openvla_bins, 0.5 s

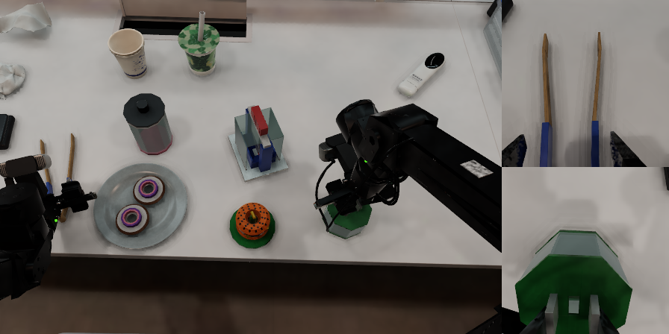R 184 69 719, -2 47 88, 93 -31 19, 32. L -380 39 762, -23 -45 86, 96 -23 14, 57. Camera 737, 2 -47 -88

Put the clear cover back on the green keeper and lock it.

99 110 86 129 128 128 63 128 128 128 128 128 128 164
